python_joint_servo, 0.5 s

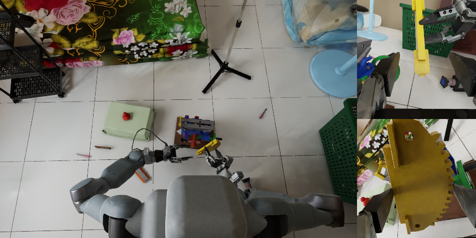R joints -56 28 -55 121 67 46 35, 317 -124 264, 87 29 -40, 0 -81 -59, 75. L joints 49 -48 35 -73 -56 -38 54, 304 -16 251, 12 -99 9, -97 -10 20, 61. Camera 59 51 1515, 32 0 -95, 0 -100 0
right.servo_j([-0.973, 0.490, -0.954, 2.114, 1.163, 0.809, 0.617])
right.gripper.move(0.075)
left.servo_j([0.849, -0.845, 0.605, -1.267, -0.970, -0.661, 0.951])
left.gripper.move(0.061)

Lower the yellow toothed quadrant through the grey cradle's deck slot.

right.servo_j([-1.196, 0.572, -0.745, 2.080, 1.106, 0.797, 0.600])
right.gripper.move(0.061)
left.servo_j([0.893, -0.864, 0.528, -1.266, -0.936, -0.631, 0.979])
left.gripper.move(0.060)
